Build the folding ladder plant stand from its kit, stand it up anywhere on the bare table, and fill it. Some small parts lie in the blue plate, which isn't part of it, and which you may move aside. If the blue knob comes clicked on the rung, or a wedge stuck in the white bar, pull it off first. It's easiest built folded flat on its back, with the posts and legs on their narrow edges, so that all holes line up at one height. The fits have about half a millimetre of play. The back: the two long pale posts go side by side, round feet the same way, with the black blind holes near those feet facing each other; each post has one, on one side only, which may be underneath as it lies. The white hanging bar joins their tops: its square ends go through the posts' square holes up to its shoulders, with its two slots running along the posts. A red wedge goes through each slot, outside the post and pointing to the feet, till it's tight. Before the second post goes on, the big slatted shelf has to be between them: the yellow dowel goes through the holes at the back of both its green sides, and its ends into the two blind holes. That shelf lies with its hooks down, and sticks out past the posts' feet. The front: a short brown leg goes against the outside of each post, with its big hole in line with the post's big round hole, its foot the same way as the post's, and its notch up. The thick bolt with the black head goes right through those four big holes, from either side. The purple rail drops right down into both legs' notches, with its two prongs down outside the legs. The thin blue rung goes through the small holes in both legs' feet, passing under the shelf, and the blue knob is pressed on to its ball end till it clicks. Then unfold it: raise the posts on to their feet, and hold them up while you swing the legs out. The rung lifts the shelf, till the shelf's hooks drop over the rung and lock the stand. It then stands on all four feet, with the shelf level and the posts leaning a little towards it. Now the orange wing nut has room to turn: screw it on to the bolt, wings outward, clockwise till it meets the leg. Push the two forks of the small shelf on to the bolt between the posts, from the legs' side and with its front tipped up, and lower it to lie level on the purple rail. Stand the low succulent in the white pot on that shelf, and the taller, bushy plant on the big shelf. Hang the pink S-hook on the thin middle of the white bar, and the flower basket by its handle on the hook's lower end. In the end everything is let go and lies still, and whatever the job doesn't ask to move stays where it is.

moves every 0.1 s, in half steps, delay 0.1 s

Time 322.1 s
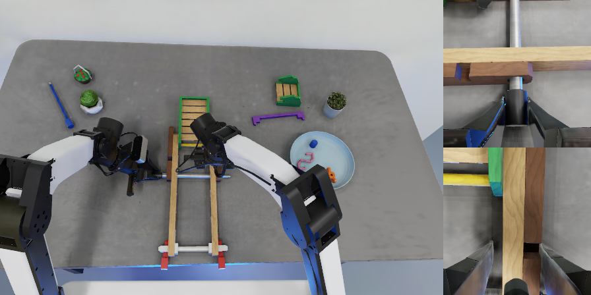C561 R512707353497597525600501507039 L474706341569572499500499400020

R515498507505502494500 L508498499
R515498507505502494500 L508498499
R515500507504502493500 L510498501
R515498507504502493500 L510498501
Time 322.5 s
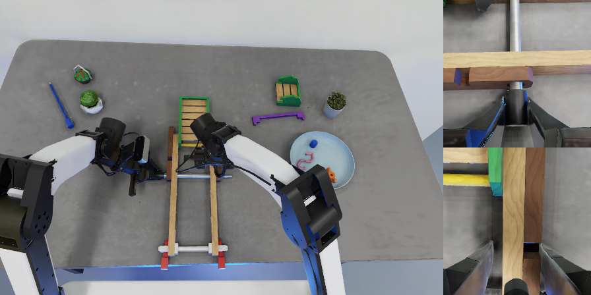C561 R512707353497597525600501507039 L476706341569573499500499400020

R516498506504502493500 L510498501500502497490
R516500506504502493500 L511498499
R516500506504502493500 L511496499
R516498506504502493500 L514496499
